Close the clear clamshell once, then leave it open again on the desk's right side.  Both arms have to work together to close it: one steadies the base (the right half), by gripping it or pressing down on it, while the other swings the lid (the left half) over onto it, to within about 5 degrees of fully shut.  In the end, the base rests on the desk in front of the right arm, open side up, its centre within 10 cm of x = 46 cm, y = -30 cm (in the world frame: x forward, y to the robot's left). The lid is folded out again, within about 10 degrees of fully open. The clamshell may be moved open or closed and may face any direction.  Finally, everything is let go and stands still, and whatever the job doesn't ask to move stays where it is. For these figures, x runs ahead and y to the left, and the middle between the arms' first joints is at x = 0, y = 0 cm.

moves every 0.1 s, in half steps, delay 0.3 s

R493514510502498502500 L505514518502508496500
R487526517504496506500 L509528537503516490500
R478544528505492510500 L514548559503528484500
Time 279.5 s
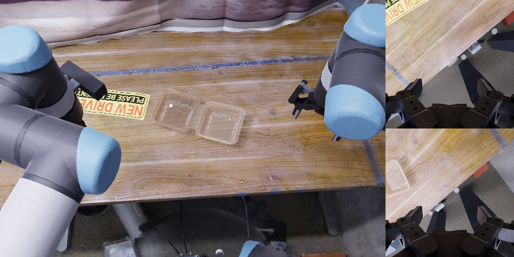C561 R561665338501600500578499438085 L436662329502600502579500439085

R474552532505490512500 L515558567503532482500
R469566540505488512500 L518570582506540478500
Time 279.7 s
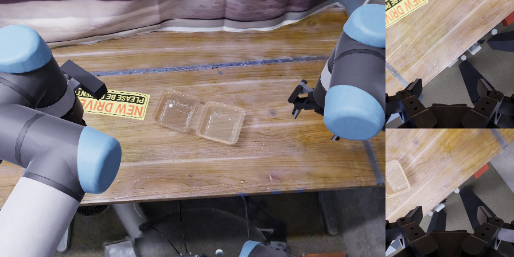C561 R560666339500600500578500438085 L436663331503600503578499437085

R465572544507488515500 L522576588506542476500
R460580549507486517500 L523584598508548473500
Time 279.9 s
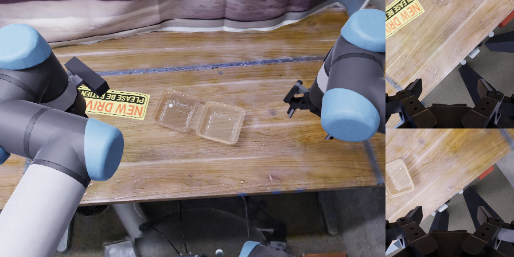C561 R558670342497600502580504440085 L438667336509600504572496430085

R458582551509486517500 L525588600508548473500
R456586551509484519500 L526592608508552471500
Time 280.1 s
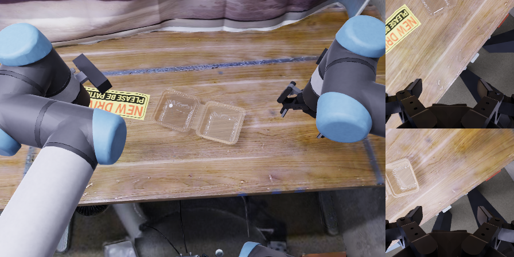C561 R556674345494600504581507442085 L439671342514599504565494424085

R456586551509484519500 L526590608506552470500
R456586551507484519500 L526590610508552471500
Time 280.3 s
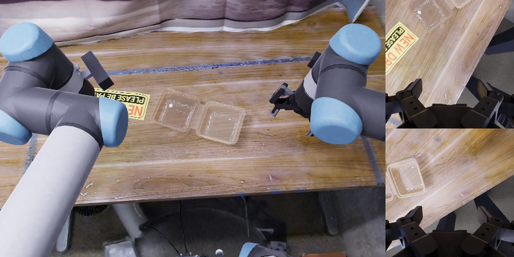C561 R552682351487599507583514447085 L442680353525597504549491413085

R456586551507486517500 L524588608508550471500
R458582547507486517500 L524584604508548473500
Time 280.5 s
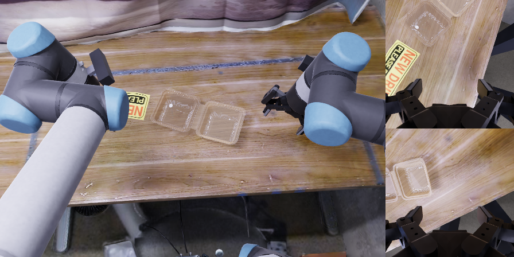C561 R549689356481598509585521451085 L444688363535594502533489406085

R459580545509486517500 L523582600508548473500
R463572541507486517500 L522574588508544475500
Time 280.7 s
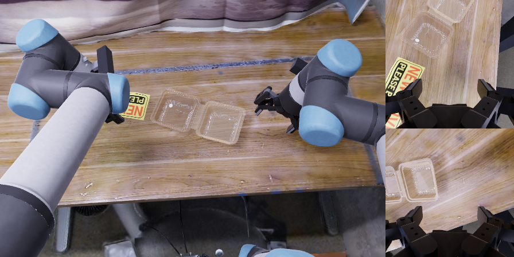C561 R545697361476596511586527456085 L447696373543590498516490402085

R465568538507488515500 L518570582506540476500
R472556530503490512500 L515558565503532482500
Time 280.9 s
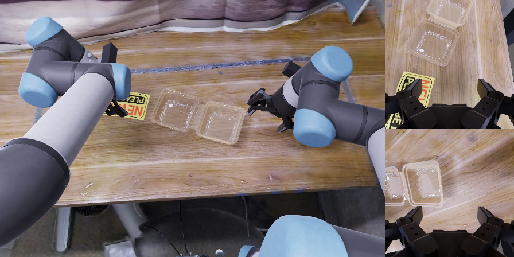C561 R541704366470595512586532461085 L449704383550586493500492400085

R474548526503492510500 L514550559503528484500
R481534517502494506500 L509536539503520488500
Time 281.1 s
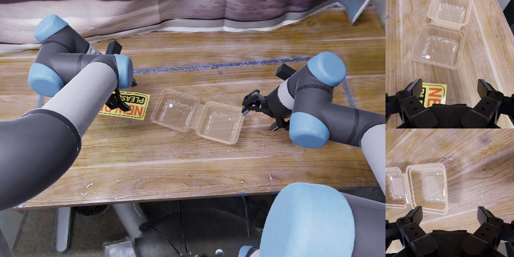C561 R538710370465593514586538465085 L451710391556582488485495401085

R485524511502496504500 L506526527501514492500
R492512503 L501514508500506496500
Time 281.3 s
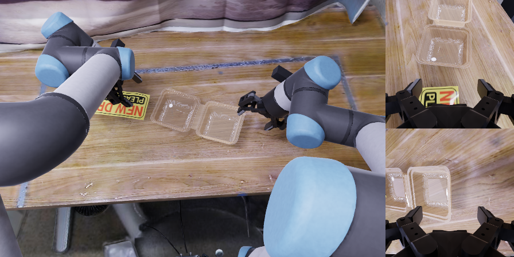C561 R536715373461591514585541468085 L453715398559579483475498403085

R496508500 L500508502
R498504498 L500504496
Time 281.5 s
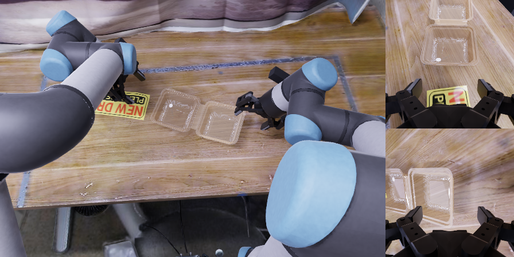C561 R534718375459590514585543470085 L453718402560577480469500405085

R498502498 L500502498
R498502498 L498502498
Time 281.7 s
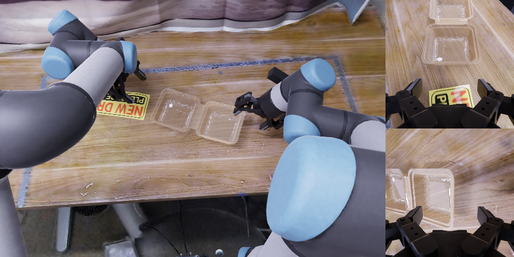C561 R534718375459590514585544471085 L454719403561577479467500405085

R498502496 L498502498
R498502498 L500504496
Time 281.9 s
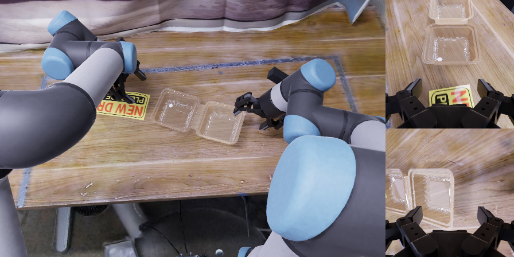C561 R534718375459590514585544471085 L454719403561577480467501405085

R498502498 L500504496
L500504496
R498502496 L500504496
R498502496 L500504496
R498502498
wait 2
R496510498500500500460 L504512496498500498460
R494518498500500500460 L508522495496498496460
R492528499500500500460 L513534493496498494460
R492532499500498500460 L515538491497498492460
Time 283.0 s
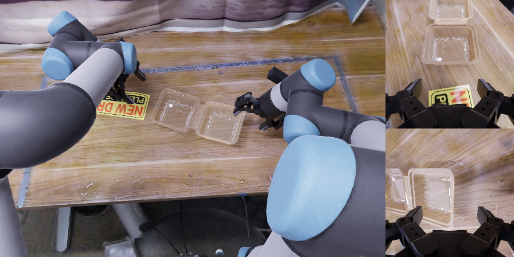C561 R534719375459590514585544471084 L454719402561576479467500405084

R488538501498498502470 L521546491499500492460
R484540501498500502482 L525550492499500492472
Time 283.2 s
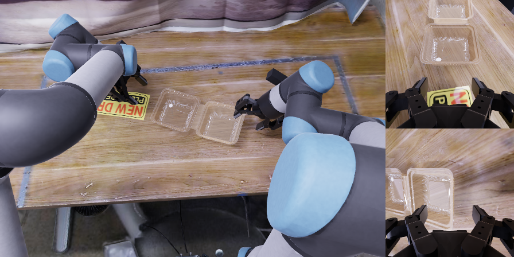C561 R533720375459590515585544471063 L454722402562575479468500405061

R482538503498500500495 L523546494498500494487
R484532501 L519538493
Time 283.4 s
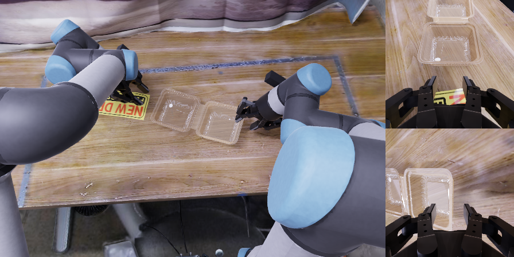C561 R533723376459590515585544472037 L456725401564573478468500405033

R490518499500500500474 L512522497
R496508498500500500474 L506510498
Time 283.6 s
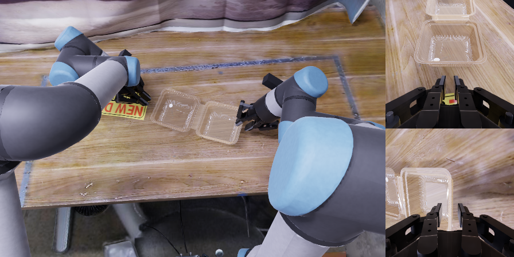C561 R532726376458590514585544471026 L457728400566572478468500405014

R498502498500500500475
R500502498500500500489
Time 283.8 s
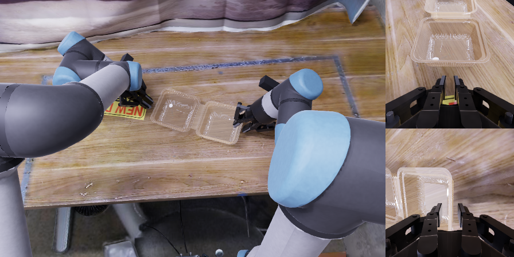C561 R530729376459590514585544472026 L459733400567571478468500405013

hold
hold
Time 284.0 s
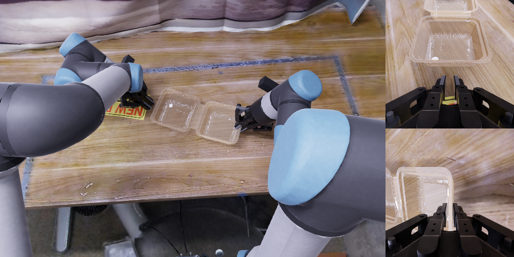C561 R530729376459590514585544472007 L460733400567571478468500405013

hold
hold
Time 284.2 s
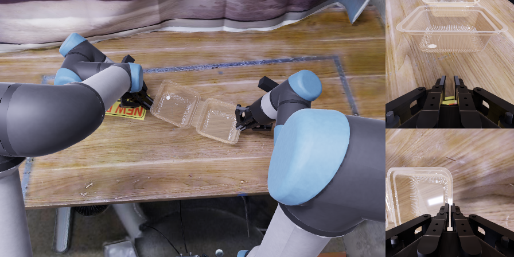C561 R530729376459590514585544472003 L460733400567571478468500405013

hold
hold
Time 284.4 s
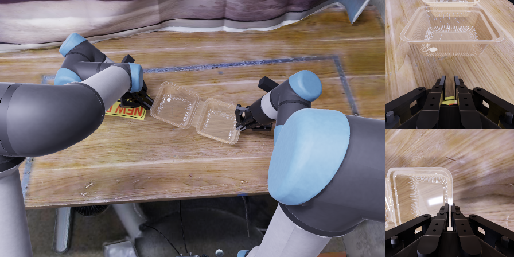C561 R530729376459590514585544472003 L460733400567571478468500405013

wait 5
L517502493
L531504484
L550502480
L553496482
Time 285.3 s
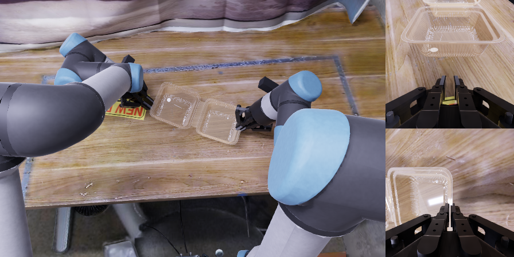C561 R530729376459590514585544472003 L460733400567571478468500405013

R500502500498500498497 L535476491
R500504500496500494497 L512456497
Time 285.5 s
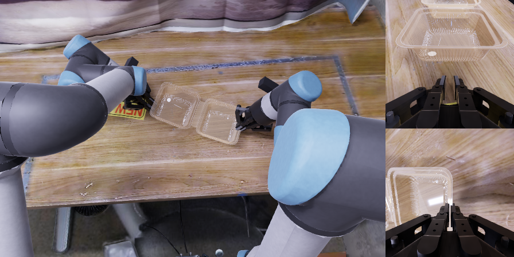C561 R530730376459590514585544472003 L463734398567571477468500405013

R500506498497500492497 L498430502
R498506498497500490497 L500416502
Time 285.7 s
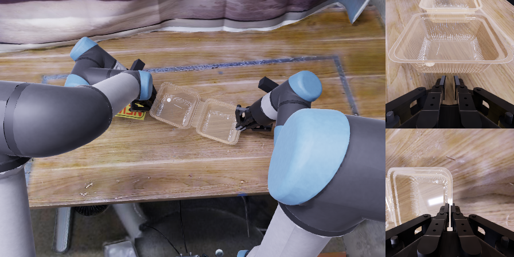C561 R530730376459590514585544471003 L468734396567571477468499405013

R498506498497500492497 L518404497
R498504500497500492497 L535402491
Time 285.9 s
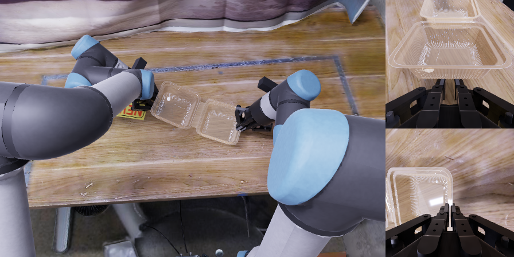C561 R530730376461591513586542471003 L469731396567571477468499405013

L561404482504500504500
L574410477503500508500
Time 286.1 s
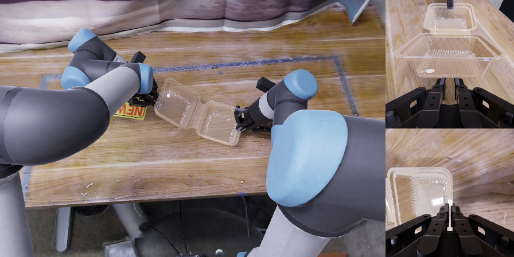C561 R530731376463592512587539470003 L469724396567571477468499405013

L586428472507500517500
L588442470508500523500
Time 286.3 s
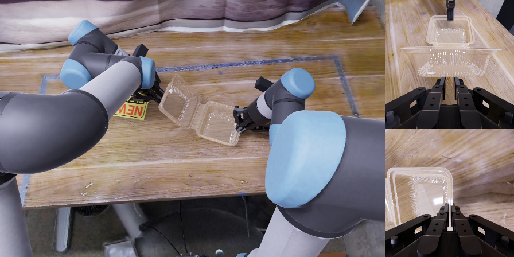C561 R530731376465593512588537470003 L472718395567571477468499405013

L584462470510500523500
L578472474509500521500
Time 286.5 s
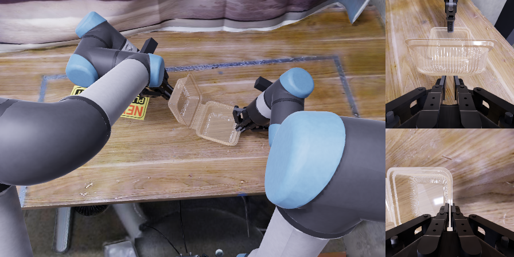C561 R530731376465593512588536470003 L480708393564573478468499405013

L556486480505500514500
L541490485503500510500
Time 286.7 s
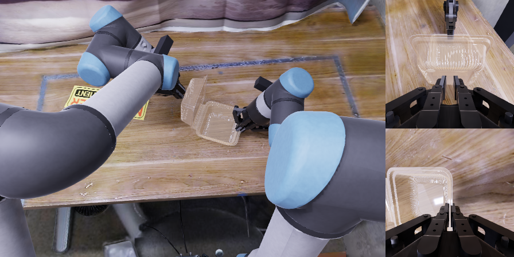C561 R530731376466593512588536470003 L488704390559579480468499405013

R502494498503498510514 L519494493
R506488496506498523514 L508494497
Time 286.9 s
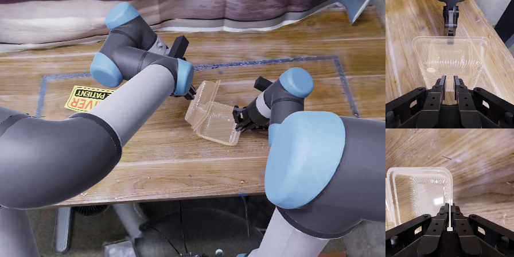C561 R530731376466593512588536470003 L495703388554582482468500405013

R514478495517500547514 L498494500
R521472493523502566500 L498494500
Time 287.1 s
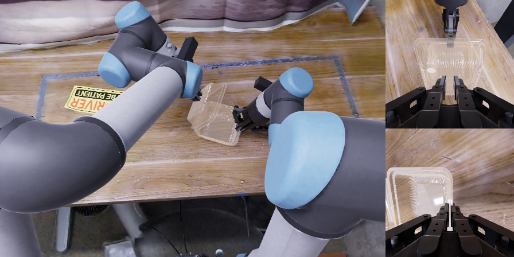C561 R530731376465593512588537470003 L498702386551584482468499405013

R527488492528502578500 L498494502
R531508492528500580500 L498494502
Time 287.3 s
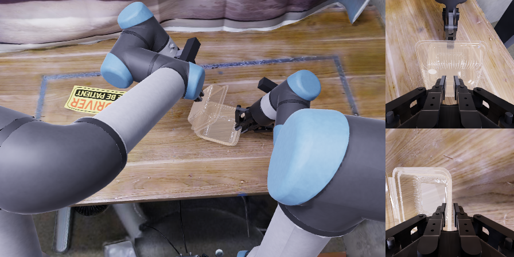C561 R530730375457589514585545472014 L499702386551584482468499405013

R518514495518500551484 L498494502
R506504500508500523484 L498494502
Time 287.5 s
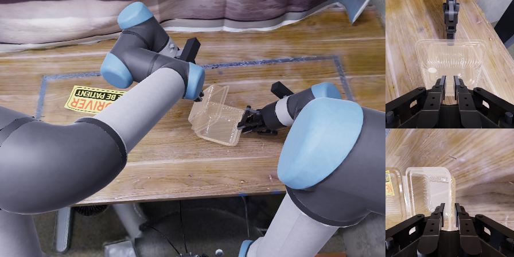C561 R532728375439576520572565475016 L499702386551584482468499405013

R488498503500500500484 L498496500
R483498507 L500496502
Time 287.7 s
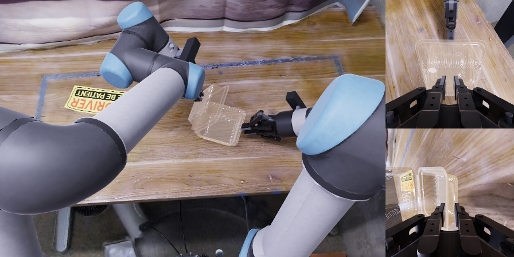C561 R535729374422558526554582481016 L499702386551584482468499405013

R481498507 L500494502
R481498507 L500494502
